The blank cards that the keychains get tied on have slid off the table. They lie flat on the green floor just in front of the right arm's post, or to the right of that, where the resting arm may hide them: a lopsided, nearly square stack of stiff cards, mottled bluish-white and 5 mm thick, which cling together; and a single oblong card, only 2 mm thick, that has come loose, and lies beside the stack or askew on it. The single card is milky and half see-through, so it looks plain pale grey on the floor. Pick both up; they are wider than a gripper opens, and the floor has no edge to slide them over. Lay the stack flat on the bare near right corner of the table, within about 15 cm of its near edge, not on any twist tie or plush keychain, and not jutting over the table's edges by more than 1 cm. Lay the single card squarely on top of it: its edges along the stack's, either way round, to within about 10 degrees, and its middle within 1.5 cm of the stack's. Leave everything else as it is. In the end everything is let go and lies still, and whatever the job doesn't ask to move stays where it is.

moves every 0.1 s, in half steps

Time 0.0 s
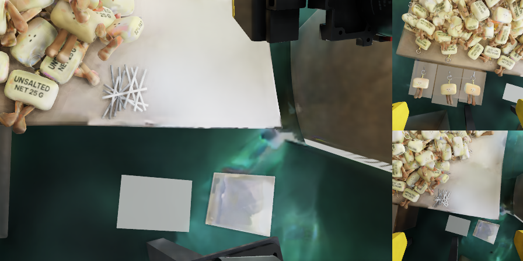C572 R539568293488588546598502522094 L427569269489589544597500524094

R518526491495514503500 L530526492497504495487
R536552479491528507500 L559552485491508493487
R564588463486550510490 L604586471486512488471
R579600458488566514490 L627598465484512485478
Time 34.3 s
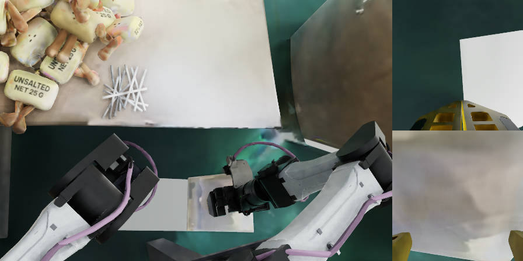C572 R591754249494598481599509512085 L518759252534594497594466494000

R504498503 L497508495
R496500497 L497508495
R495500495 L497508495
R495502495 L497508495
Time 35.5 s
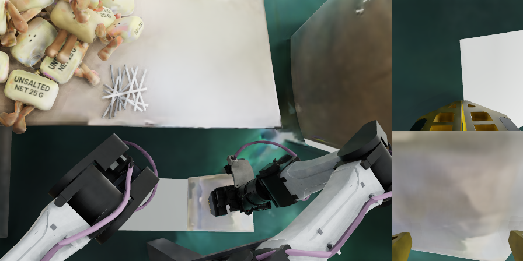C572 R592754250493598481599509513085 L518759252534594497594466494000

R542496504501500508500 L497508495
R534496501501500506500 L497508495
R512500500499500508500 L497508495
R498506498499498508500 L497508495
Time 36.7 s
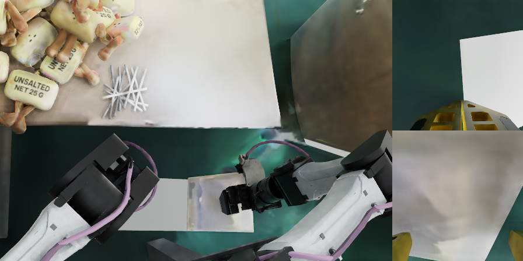C572 R598755250492598481599511513085 L518759252534594497594466494000

R467516491501502508500 L497508495
R469516491501502508500 L497508495
R469514491499502506500 L497508495
R473512492499502506500 L497508495
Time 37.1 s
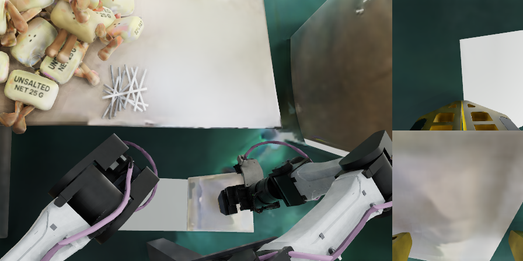C572 R597756250491598481599511513085 L518759252534594497594466494000

R475512492499502506500 L497508495
R475512492499502506500 L497508495
R473512492499502506500 L497508495
R475508492499502506500 L497508495
R481504495 L497508495
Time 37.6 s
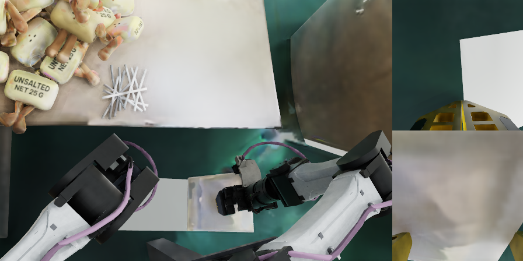C572 R596757250491598481599512512085 L518759252534594497594466494000

R484504496 L497508495
R484504496 L497508495
R484504496 L497508495
R486504496 L497508495
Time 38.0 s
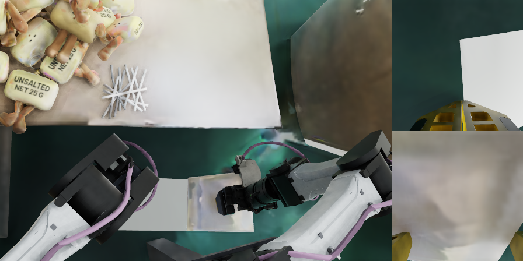C572 R596757250491598481599512512085 L518759252534594497594466494000

R486504496 L497508495
R486504496 L497508495
R487504494 L497508495
R486504496 L497508495
R488504496 L497508495
R486504496 L497508495
R486504496 L497508495
R477504492499500506500 L497508495
R471504491501500508500 L497508495
R469504491500500510500 L497508495
R473502494501498508500 L497508495
R471498491499498504500 L497508495
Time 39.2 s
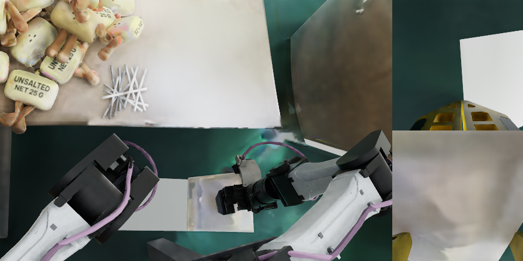C572 R596757250491598481599511511085 L518759252534594497594466494000

R471494491500498502500 L497508495
R471490491500498500500 L497508495
R471486491498498500500 L497508495
R473482492496498499500 L497508495
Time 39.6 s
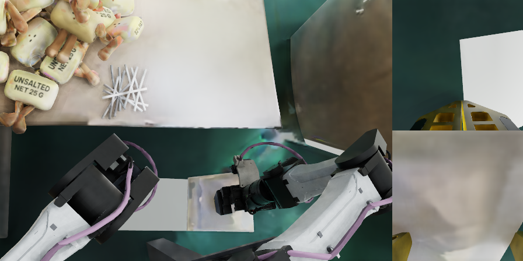C572 R596757250497598483599505511085 L518759252534594497594466494000

R473480492495498505500 L497508495
R473484492495498507500 L497508495
R473486492494498511500 L497508495
R473486492494498511500 L497508495
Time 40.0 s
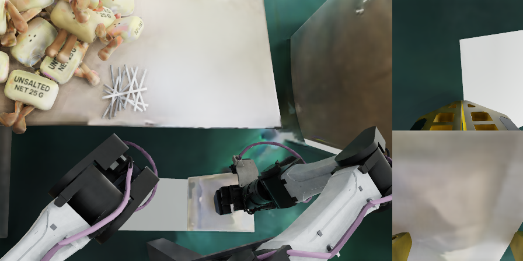C572 R596757250500598483599502511085 L518759252534594497594466494000

R473486490496498512500 L497508495
R473486490496498512500 L497508495
R473488490496498512500 L497508495
R473492490496498512500 L497508495
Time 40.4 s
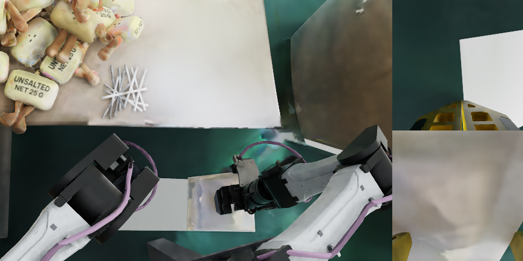C572 R596755250500598483599502511085 L518759252534594497594466494000

R473496490496498512500 L497508495
R475498490496498512500 L497508495
R475498490496500512500 L497508495
R475500490496500510500 L497508495
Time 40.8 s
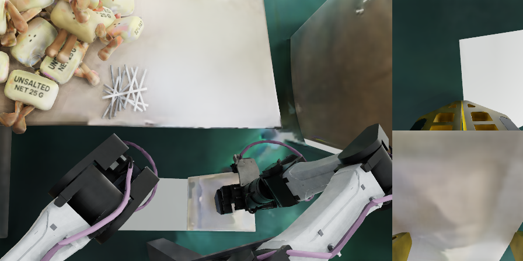C572 R596755250499598482599503512085 L518759252534594497594466494000

R476502488496500510500 L497508495
R478502488496500510500 L497508495
R476502488496500510500 L497508495
R478502488497500508500 L497508495
R478502488497500508500 L497508495
R478502488497500508500 L497508495
R471504489497500508500 L497508495
R467504489497500508500 L497508495
R470506495509496509500 L497508495
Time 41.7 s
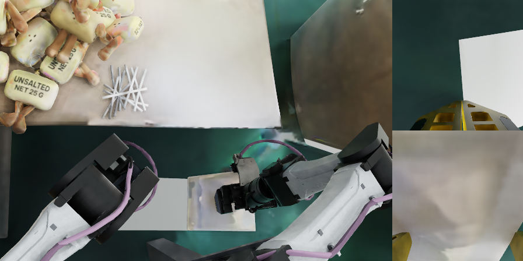C572 R596755251499598482599503512086 L518759252534594497594466494000

R474506500521494511500 L497508495
R474506500521494511500 L497508495
R472506500524496514500 L497508495
R472506500526496514500 L497508495
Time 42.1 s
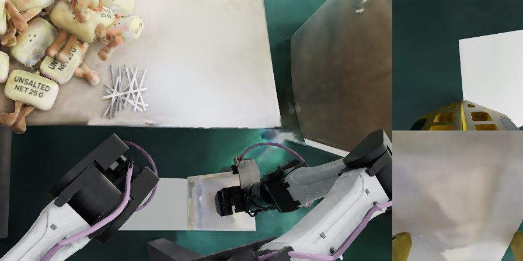C572 R596754251498599489599503514086 L518759252534594497594466494000

R470504499530496515500 L497508495
R468504499530494515500 L497508495
R468504499530494515500 L497508495
R468504499530494515500 L497508495
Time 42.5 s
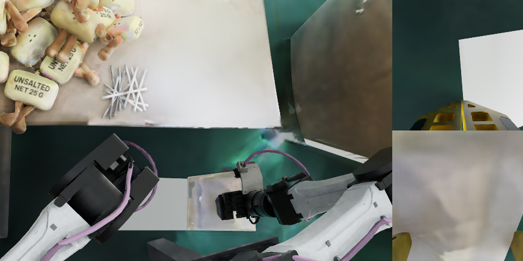C572 R596754250495600502599505515086 L518759252534594497594466494000

R468504495528496514500 L497508495
R469504491524498514500 L497508495
R469506491517498511500 L497508495
R469506491509498507500 L497508495
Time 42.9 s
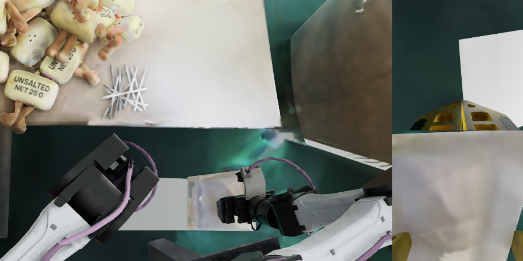C572 R596754250492599513599506516086 L518759252534594497594466494000

R469508491503498507500 L497508495
R469508491501498506500 L497508495
R469508491501498506500 L497508495
R469508491501498506500 L497508495
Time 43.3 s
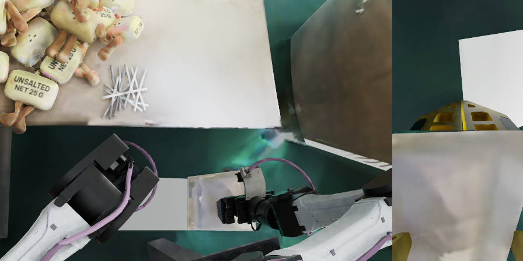C572 R596754250492599513598506517086 L518759252534594497594466494000

R469508491501498506500 L497508495
R471508491501500506500 L497508495
R471508489501500508500 L497508495
R471508489501500508500 L497508495
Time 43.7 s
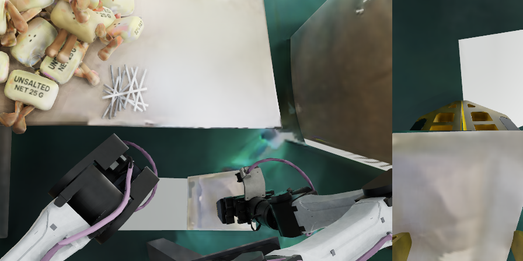C572 R596754250492599514598505517086 L518759252534594497594466494000

R471508491501500508500 L497508495
R469508491499500508500 L497508495
R469508489499500508500 L497508495
R469506489507500509500 L497508495
R465504491512500512500 L497508495
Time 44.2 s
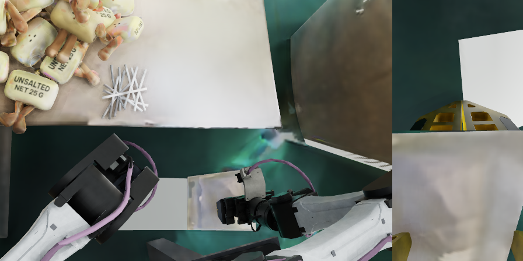C572 R596754250492598516598506517086 L518759252534594497594466494000

R462502494522496514500 L497508495
R460500498526492514500 L497508495
R460502498526492514500 L497508495
R458502496524492516500 L497508495
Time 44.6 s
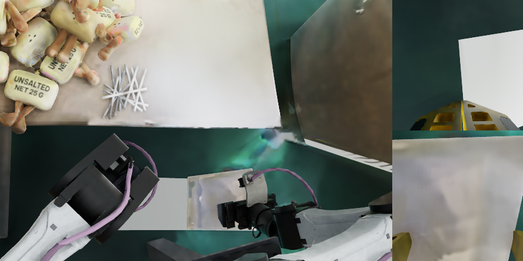C572 R596753250489595529598505519086 L518759252534594497594466494000

R458504496524492516500 L497508495
R458504496524492518500 L497508495
R456504497523492520500 L497508495
R456504495521492519500 L497508495
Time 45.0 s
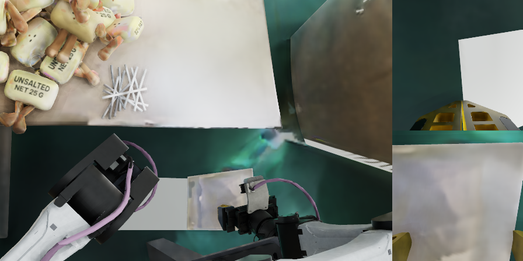C572 R596752250487590541597504522086 L518759252534594497594466494000

R454502495521492519500 L497508495
R454502495521492519500 L497508495
R460506494516494517500 L497508495
R465510491512496516500 L497508495
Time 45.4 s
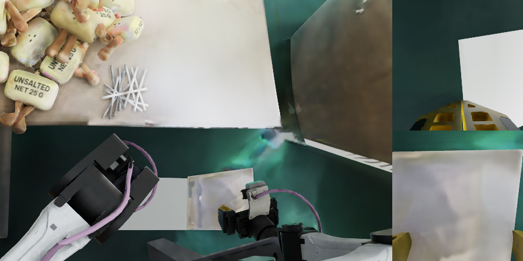C572 R596752250484584552597503525086 L518759252534594497594466494000

R467512489506498515500 L497508495
R468510487502498514500 L497508495
R468510487496498512500 L497508495
R468512487492498511500 L497508495
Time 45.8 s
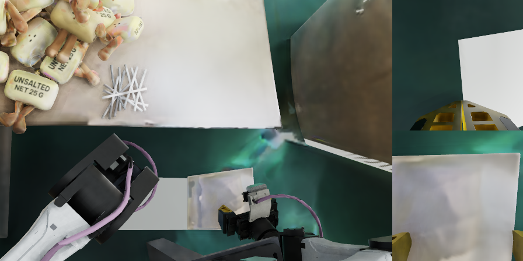C572 R596752251483581556597503525086 L518759252534594497594466494000

R468514487490498511500 L497508495
R468514487490498511500 L497508495
R468514487490498511500 L497508495
R470514487490498511500 L497508495
R470514487490498511500 L497508495
R470514487490498511500 L497508495
R470512487490498511500 L497508495
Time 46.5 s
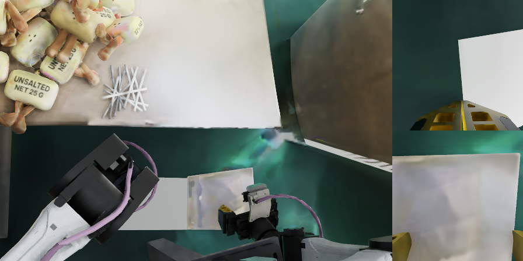C572 R596752251483581556597503525086 L518759252534594497594466494000

R470512487490498511500 L497508495
R470512487490498511500 L497508495
R470512487490498511500 L497508495
R469510489490502513500 L497508495
R469508491489508517500 L497508495
R471506493489516519500 L497508495
R470506495488522522500 L497508495
R470504495488524522500 L497508495
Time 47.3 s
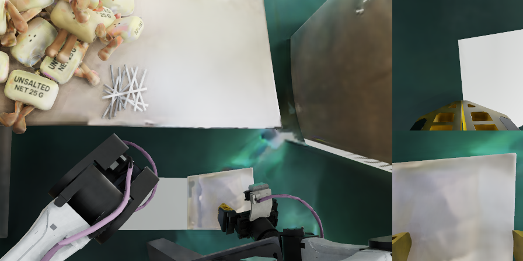C572 R595751251483580558598507519086 L518759252534594497594466494000

R472504496489522521500 L497508495
R472502496489522521500 L497508495
R472502496488522522500 L497508495
R472500496488522522500 L497508495
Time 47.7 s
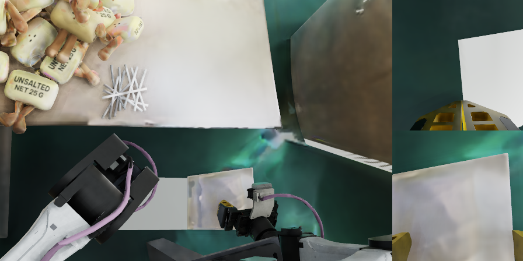C572 R595751252485579559599512510086 L518759252534594497594466494000

R472500496490522523500 L497508495
R470500495490520523500 L497508495
R471500493491518521500 L497508495
R469502493489512519500 L497508495
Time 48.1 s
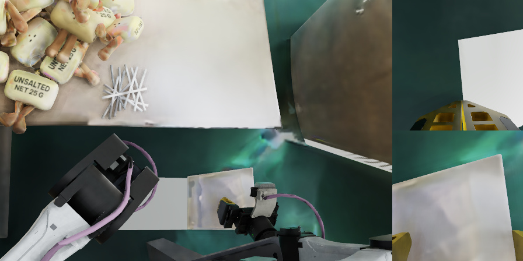C572 R595750253486578561599516503086 L518759252534594497594466494000

R469502491489510517500 L497508495
R469504491489508517500 L497508495
R469506489489506517500 L497508495
R469506489490506515500 L497508495
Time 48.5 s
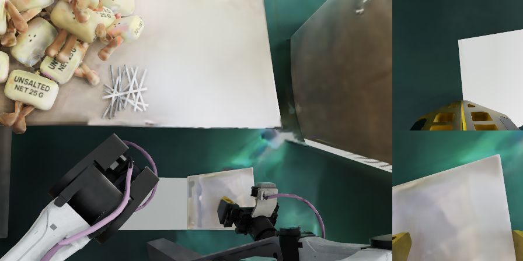C572 R595750253486578561599516502086 L518759252534594497594466494000

R469506489490506515500 L497508495
R469506489490506515500 L497508495
R469506489490506515500 L497508495
R469506489490506515500 L497508495
R469506489490506515500 L497508495
R469506489490506515500 L497508495
R469506489490506515500 L497508495
R469506489490504515500 L497508495
R469502491489506521500 L497508495
R469496491488508526500 L497508495
R461490490489510535500 L497508495
R455484491487510543500 L497508495
R455484491487510543500 L497508495
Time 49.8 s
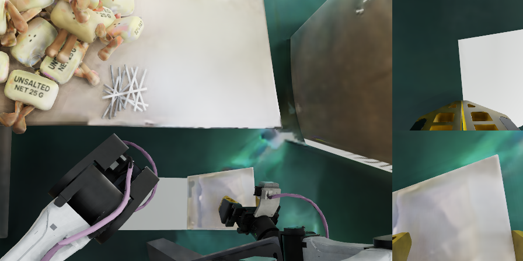C572 R595748253482577561597522500086 L518759252534594497594466494000

R455484491487510543500 L497508495
R457486489487510543500 L497508495
R457486489487508543500 L497508495
R455486489487506543500 L497508495
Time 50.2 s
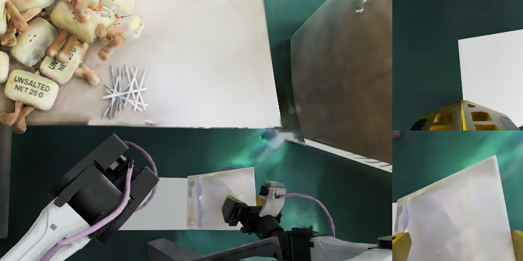C572 R595746253477575562595531498086 L518759252534594497594466494000

R455482487486504540500 L497508495
R453480487486504540500 L497508495
R453478487484502540500 L497508495
R455478487484502540500 L497508495
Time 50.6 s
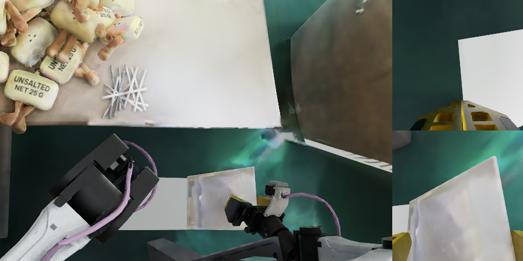C572 R595743254471573562592539498086 L518759252534594497594466494000

R458478485484500540500 L497508495
R464482486482500536500 L497508495
R470486485483500532500 L497508495
R472492486482498526500 L497508495
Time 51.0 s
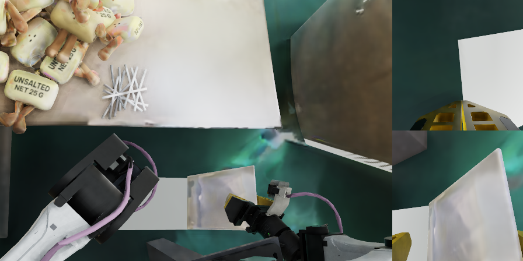C572 R590739254460568562585553497086 L518759252534594497594466495000

R488500484484498514500 L497508495
R527514484484498496500 L497508495
R529514484485498494500 L497508495
R529514484485498494500 L497508495
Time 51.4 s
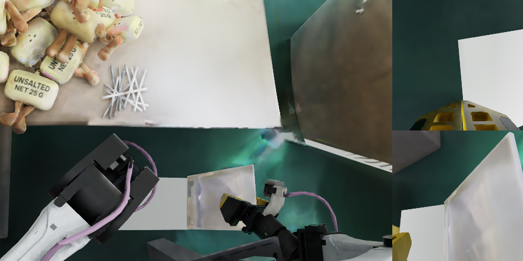C572 R587738254456566561582557497086 L518759252534594497594466495000

R529516484485498492500 L497508495
R529516484485498492500 L497508495
R526514486487498492500 L497508495
R528512488489500490500 L497508495
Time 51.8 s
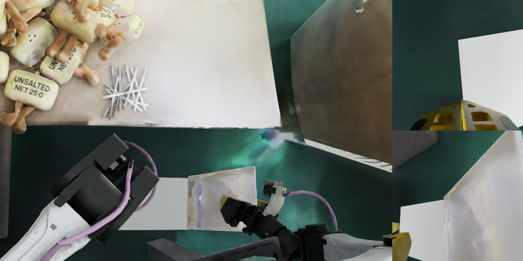C572 R587738253455568558582558495086 L518759252534594497594466495000

R525508494495500491500 L497508495
R527504498500500490500 L497508495
R524502502502500490500 L497508495
R524502504504500490500 L497508495
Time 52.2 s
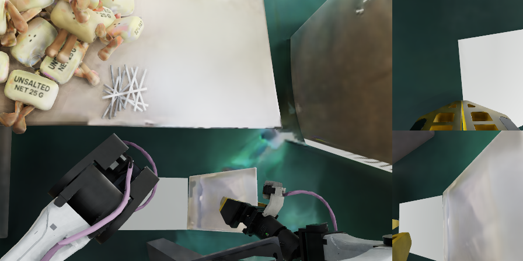C572 R587739252455570555581558494086 L518759252534594497594466495000

R524502504504500490500 L497508495
R524500504504500490500 L497508495
R524500504504500490500 L497508495
R524500504504500490500 L497508495
R522500503504502490500 L497508495
R519500505503500492500 L497508495
R517498505503500494500 L497508495
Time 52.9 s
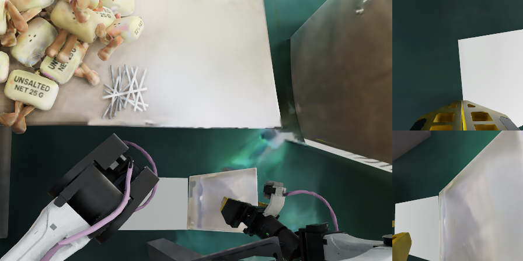C572 R588740252456571555583556494086 L518759252534594497594466495000

R514496504 L497508495
R510496504 L497508495
R506496503 L497508495
R502498502 L497508495
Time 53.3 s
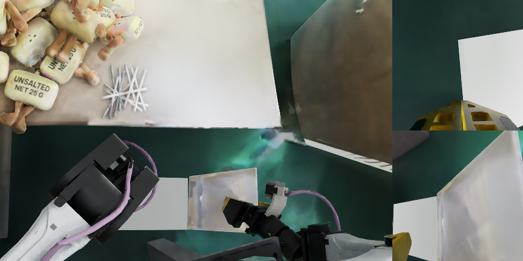C572 R590740252457571555583555494086 L518759252534594497594466495000

L497508495
L497508495
L497508495
L497508495
L497508495
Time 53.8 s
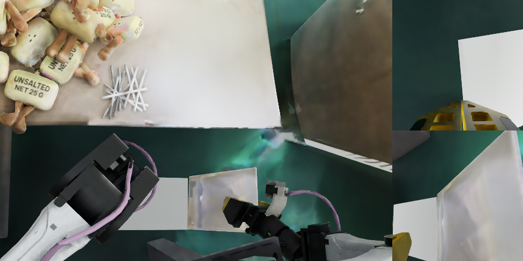C572 R590739252457571556583555494086 L518759252534594497594466495000

L497508495
L497508495
L497508495
L497508495
R499494496489494506488 L497508495
R502488490480486511488 L497508495
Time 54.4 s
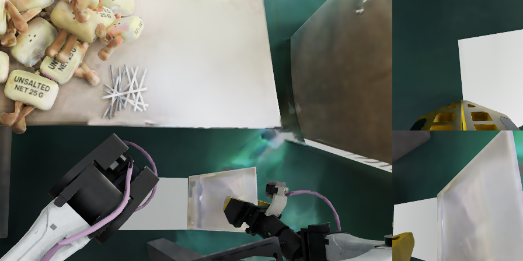C572 R590739252456571555583555495078 L518759252534594497594466495000

R502484484469478515481 L497508495
R505482481463474519487 L497508495
R503480478458472520481 L497508495
R500480474456474524487 L497508495
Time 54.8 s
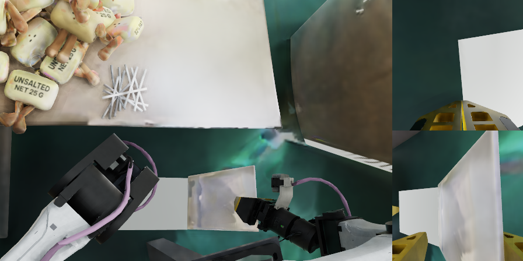C572 R593737252447575540581559498054 L518759252534594497594466495000

R488480472456474524478 L497508495
R480478471454474523484 L497508495
R470480469454474523476 L497508495
R468480469454474523484 L497508495
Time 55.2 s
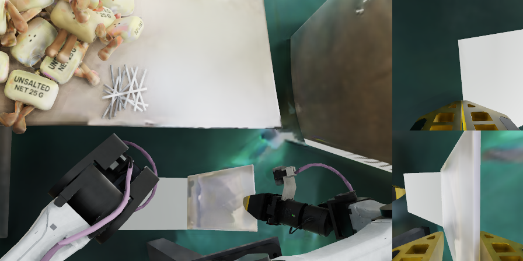C572 R595735252438576521577563498024 L518759252534594497594466495000

R471482467454472523480 L497508495
R465484466454472523488 L497508495
R457492465462480521485 L497508495
R445498461471488520492 L497508495
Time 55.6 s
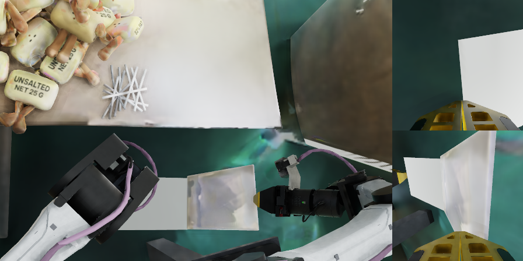C572 R597732252435576504576565498000 L518759252534594497594466495000

R444502459477494519500 L497508495
R453508464481496515500 L497508495
R460510470484496512500 L497508495
R464510472486496510500 L497508495
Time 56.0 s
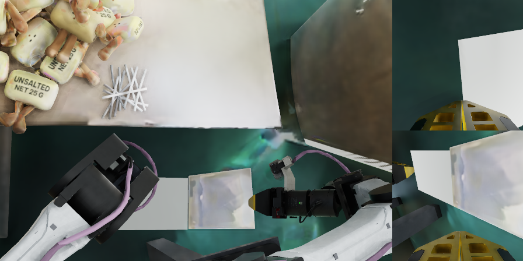C572 R593732250431573499573569495000 L518759252534594497594466495000

R471508477489496506500 L497508495
R486504486493498503500 L497508495
R495502493 L497508495
L497508495
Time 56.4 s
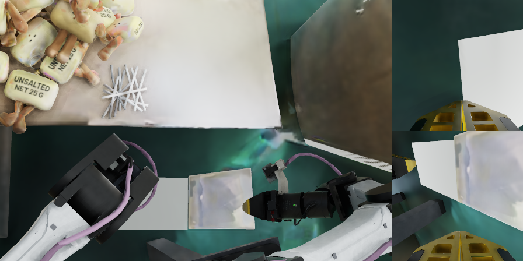C572 R591733248430571496571570494000 L518759252534594497594466495000

L497508495
L497508495
L497508495
L497508495
L497508495
L497508495
L497508495
L497508495
R515514506500494486527 L497508495
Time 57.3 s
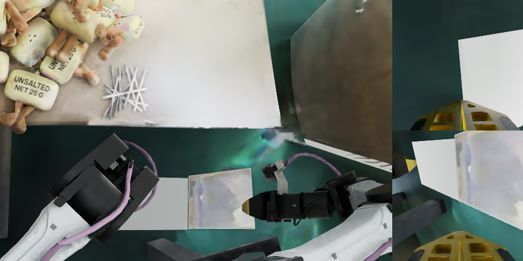C572 R590733247430571495571570494004 L518759252534594497594466495000

R530528513499488469527 L497508495
R546538519497484455540 L497508495
R570542529499480443528 L497508495
R600544536502480434540 L497508495
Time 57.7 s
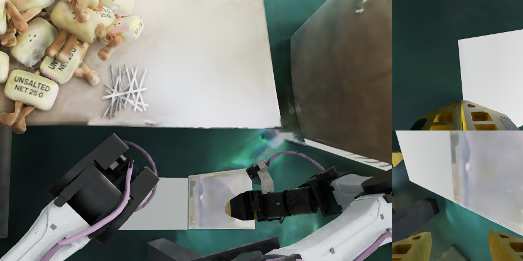C572 R586738247438577487578562498056 L518759252534594497594466495000

R619546541503480428528 L497508495
R614550538505482428522 L497508495
R596552533504484432509 L497508495
R583542529503486442505 L497508495
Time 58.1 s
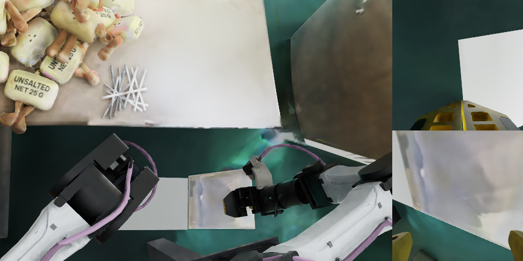C572 R592746248461590482591541506084 L518759252534594497594466495000

R575536526504490450500 L497508495
R565532524504492458500 L497508495
R548530518504494464500 L497508495
R531528511502494472500 L497508495
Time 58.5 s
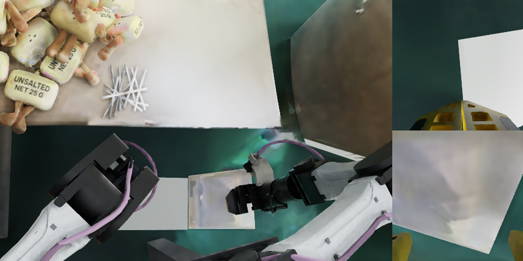C572 R598750250476595481596526511085 L518759252534594497594466495000

R521526507502496476500 L497508495
R523524508501496478500 L497508495
R527522510501496478500 L497508495
R528520512501496478500 L497508495
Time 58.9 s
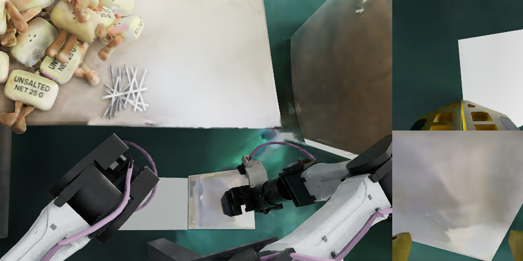C572 R597754249483596480597520513085 L518759252534594497594466495000

R528514514503498480500 L497508495
R528508514502498484500 L497508495
R528504514504500486500 L497508495
R526502514504500488500 L497508495
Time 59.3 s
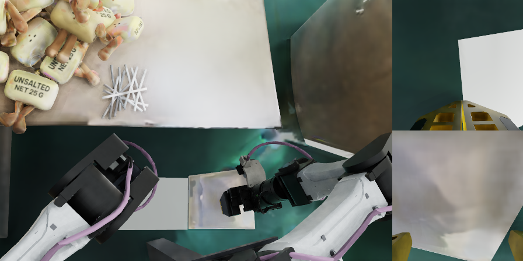C572 R598755249486597480598517514085 L518759252534594497594466495000

R524502514504500488500 L497508495
R522500512502500490500 L497508495
R519500511501500492500 L497508495
R513500508 L497508495
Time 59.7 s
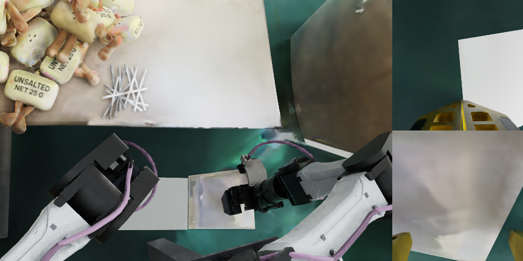C572 R599755250489597480598514514085 L518759252534594497594466495000

R511500506 L497508495
R509500505 L497508495
R508498503 L497508495
R504498503 L497508495
